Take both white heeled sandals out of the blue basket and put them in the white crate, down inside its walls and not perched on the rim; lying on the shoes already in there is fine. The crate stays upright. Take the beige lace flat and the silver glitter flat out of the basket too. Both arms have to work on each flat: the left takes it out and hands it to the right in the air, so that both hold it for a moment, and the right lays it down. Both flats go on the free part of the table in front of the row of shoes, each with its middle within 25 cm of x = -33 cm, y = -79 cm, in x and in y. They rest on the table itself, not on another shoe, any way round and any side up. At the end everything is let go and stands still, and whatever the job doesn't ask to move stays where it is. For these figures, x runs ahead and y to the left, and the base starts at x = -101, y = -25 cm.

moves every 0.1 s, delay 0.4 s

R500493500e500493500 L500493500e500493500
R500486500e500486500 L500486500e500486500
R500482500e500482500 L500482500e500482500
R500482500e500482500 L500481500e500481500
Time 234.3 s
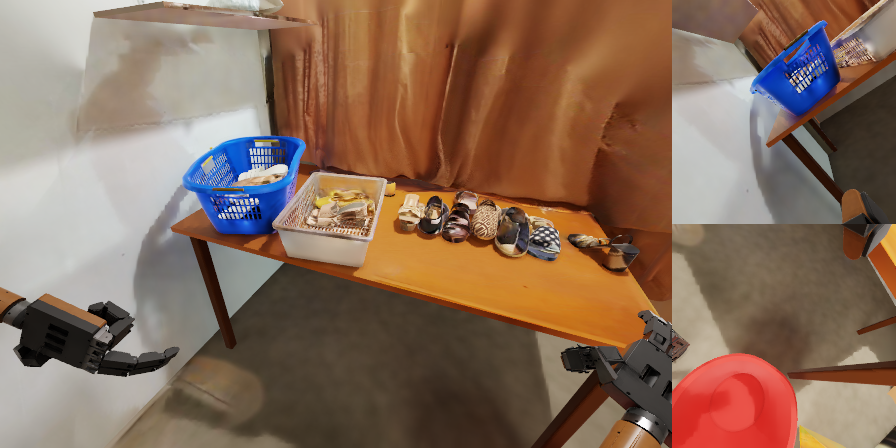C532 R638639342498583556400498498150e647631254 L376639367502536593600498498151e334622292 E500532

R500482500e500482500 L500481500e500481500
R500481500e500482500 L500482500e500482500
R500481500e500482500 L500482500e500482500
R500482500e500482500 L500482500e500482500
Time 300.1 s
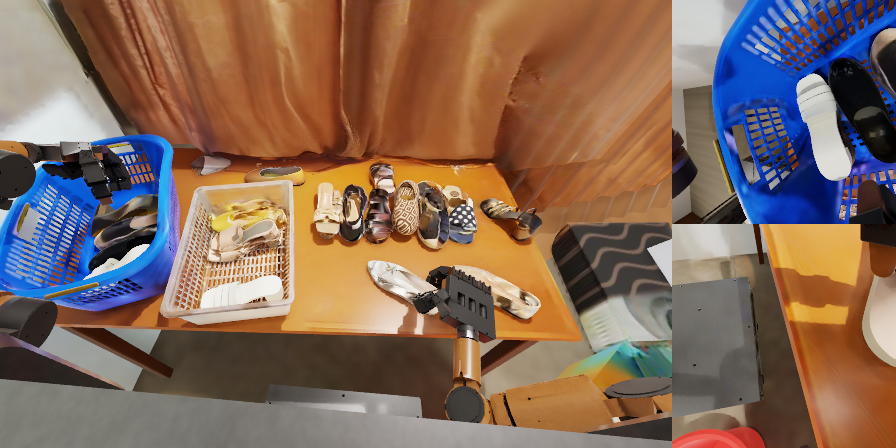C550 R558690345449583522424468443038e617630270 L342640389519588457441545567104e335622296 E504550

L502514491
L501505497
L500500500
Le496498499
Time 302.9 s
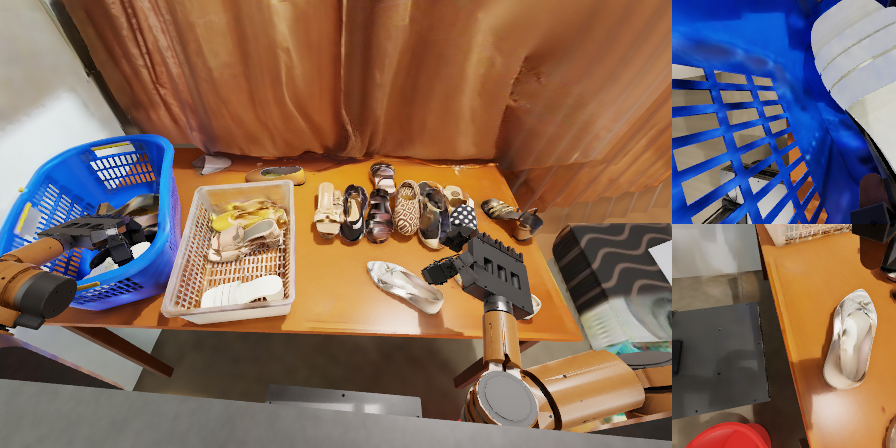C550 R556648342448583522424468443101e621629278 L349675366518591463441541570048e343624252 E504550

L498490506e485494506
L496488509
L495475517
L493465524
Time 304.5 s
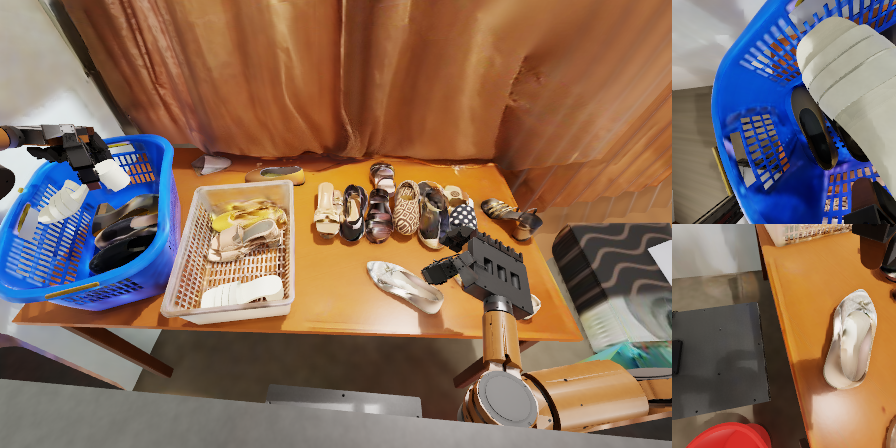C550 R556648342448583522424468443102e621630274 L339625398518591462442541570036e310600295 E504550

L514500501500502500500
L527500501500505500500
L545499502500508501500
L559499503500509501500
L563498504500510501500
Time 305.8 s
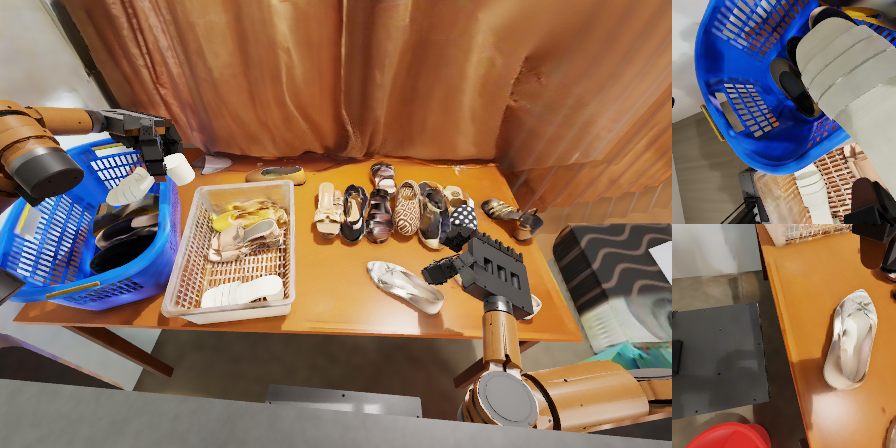C550 R556648342448583522424468443102e621630273 L390622401504591459464540584036e328602321 E504550

L557501476501508501500
L549507475500507500500e537514503
L543513475500506500500e533517496
L533524476499505500500
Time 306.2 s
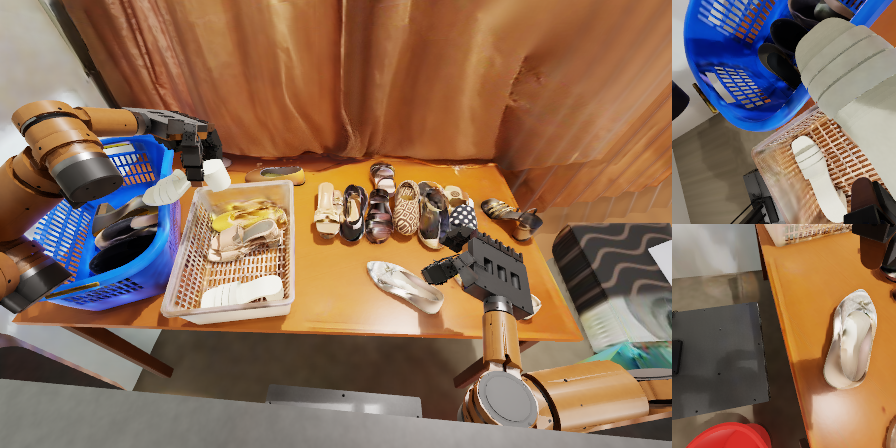C550 R556648342448583522424468443102e621630273 L413622395499591459473539588036e342605329 E504550

L524531478500504500500
L514541479
L507548480e499525463
L502551480e498524459
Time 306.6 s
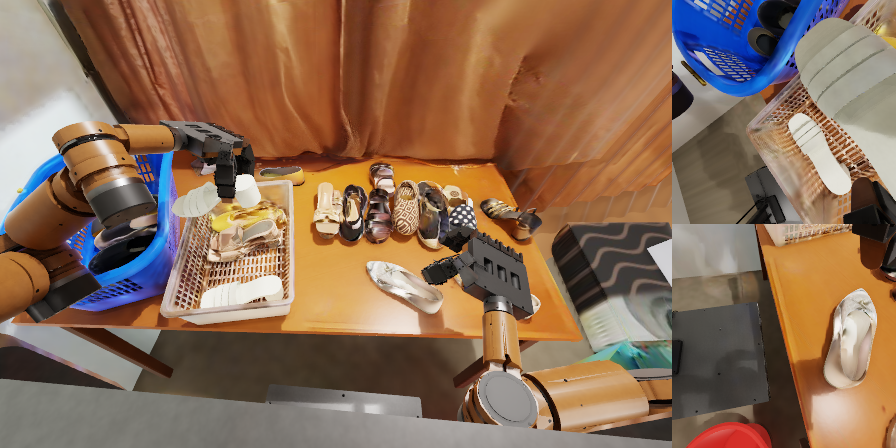C550 R556648342448583522424468443102e621630273 L432627385494591460481539590036e355611329 E504550

L502552480
L501553480
L501553480
L501551482
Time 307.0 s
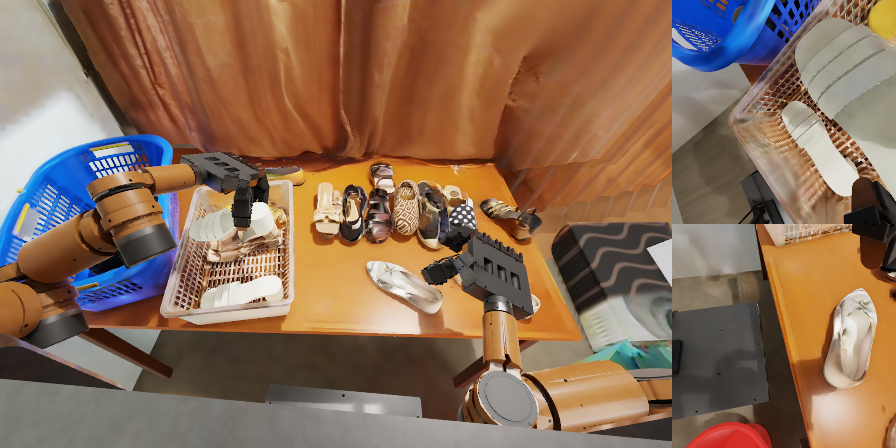C550 R556648342448583522424468443102e621630274 L438647376494592461483538591036e355620315 E504550

L500547483
L499535490e504507477
L499525496e506505485
L500516499
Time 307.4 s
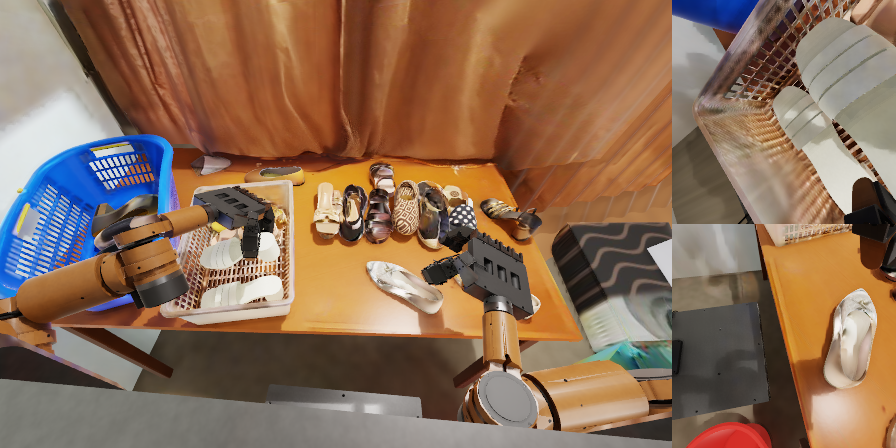C550 R556648342448583522424468443102e621630274 L439666369494592460483538591037e352626301 E504550

L500511499
L500506499
hold
hold
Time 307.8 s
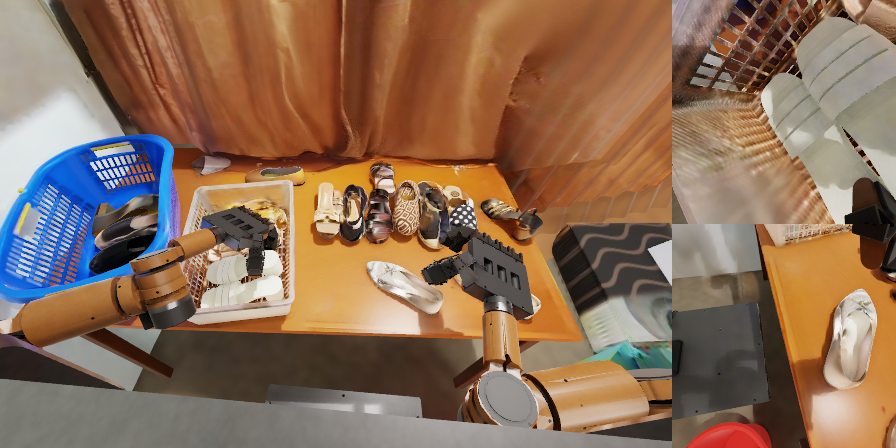C550 R556648342448583522424468443102e621630273 L439679366494591460483538591037e353628293 E504550

hold
hold
L500499498500500500527
L501499496500500500527
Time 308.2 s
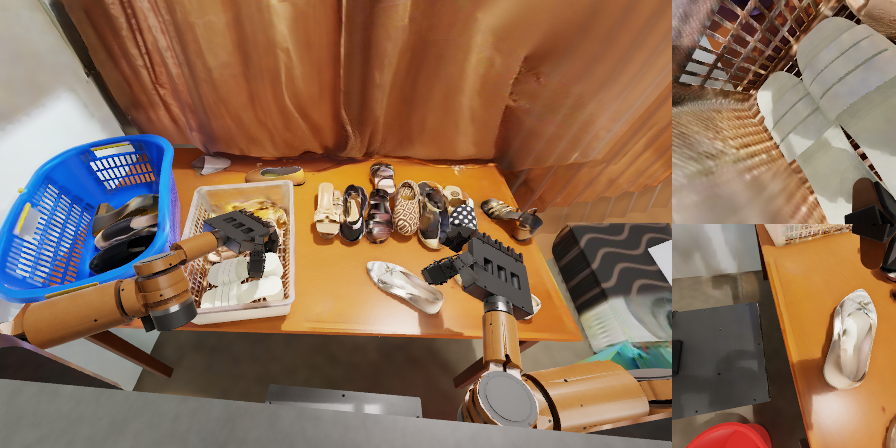C550 R556648342448583522424468443102e621630273 L439682366493591460483538591037e353629292 E504550

L501499495500500500526
L500498495500500500516
L500491498500500500505
L500484501
L500470507
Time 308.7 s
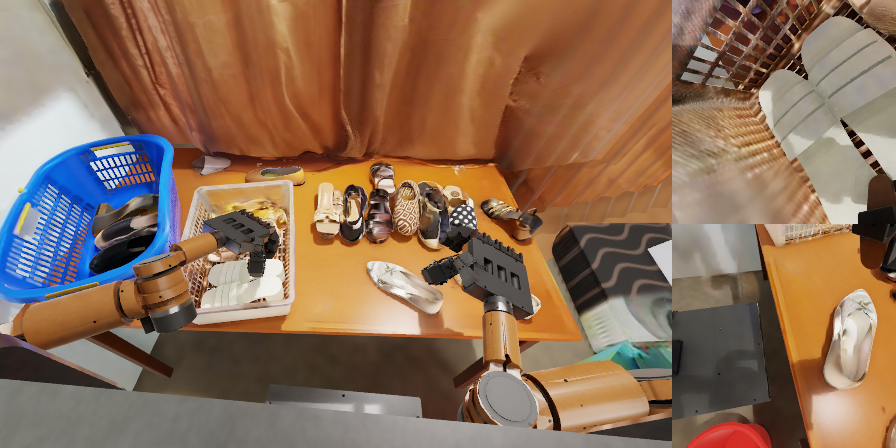C550 R556648342448583522424468443102e621630274 L439682365493591460483538591067e353629291 E504550

L500459511
L500449517
L499444522
L499441524
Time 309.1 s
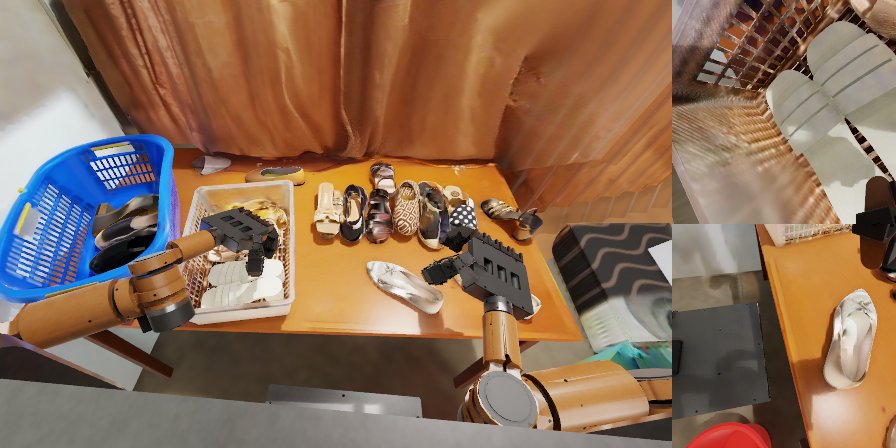C550 R556648342448583522425468443102e621630274 L439676365493591460483539591078e353628293 E504550

L499440524e522488539
L500440524e526485539
L501440523
L500452520
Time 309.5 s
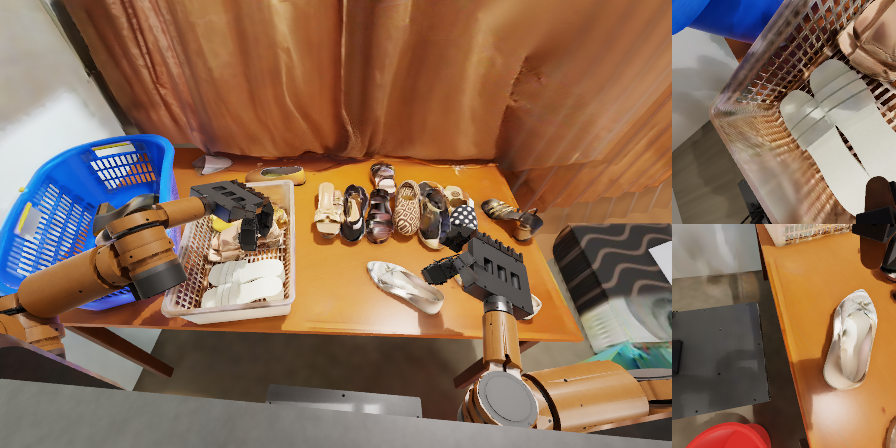C550 R556648342448583522424468443102e621630273 L438652373493591459483539590078e357624309 E504550

L500464515
L500482507
L500495502e507499502
Le506502499
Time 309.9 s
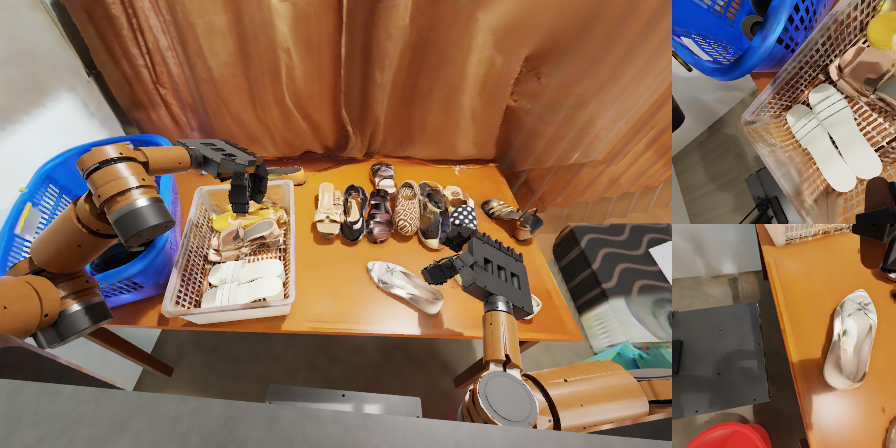C550 R556648342448583522424468443102e621630273 L437631381493591460483539591078e364618323 E504550

hold
hold
hold
hold
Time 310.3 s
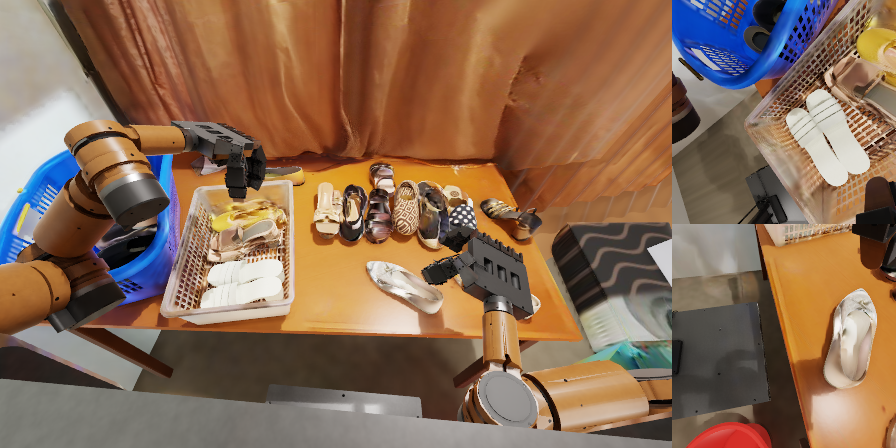C550 R556648342448583522424468443102e621630273 L437625384494591460483538591078e367615328 E504550

hold
hold
hold
hold
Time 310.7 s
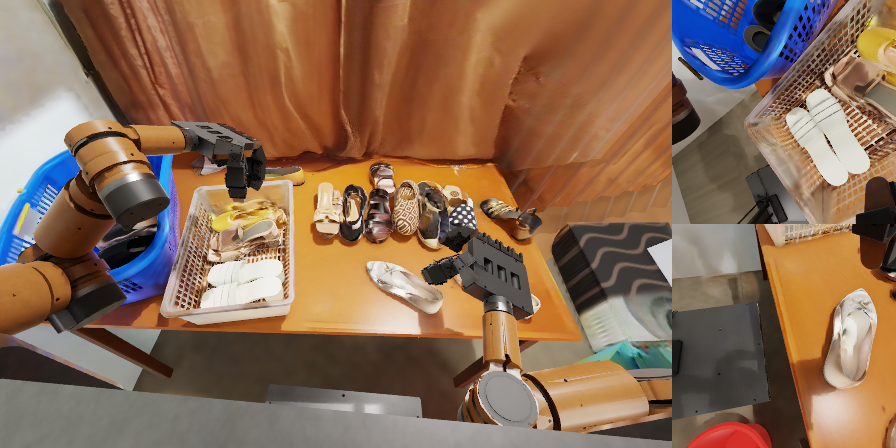C550 R556648342448583522424468443102e621630273 L437625384493591460483538591078e367615328 E504550

hold
hold
hold
hold
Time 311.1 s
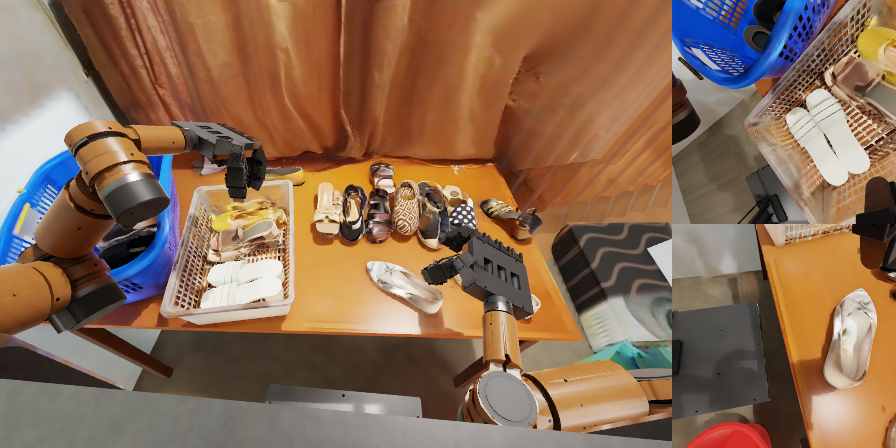C550 R556648342448583522424468443102e621630273 L437625384493591460483538591078e367615328 E504550

hold
hold
hold
hold
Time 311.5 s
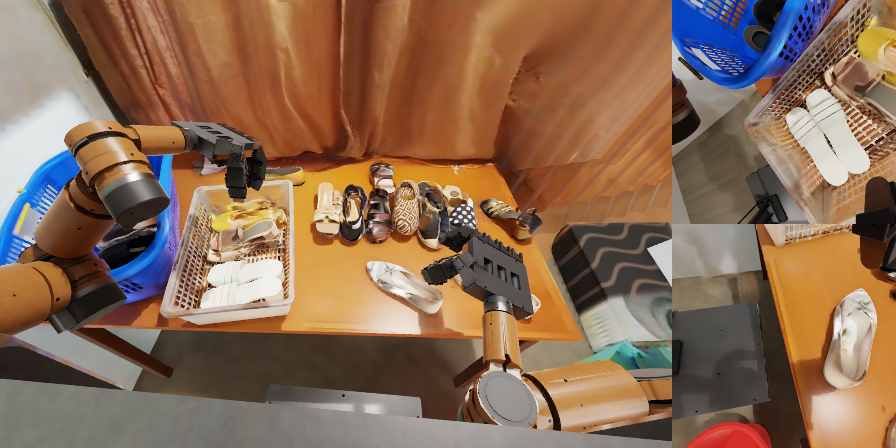C550 R556648342448583522424468443102e621630273 L437625384493591460483538591078e367615328 E504550

done
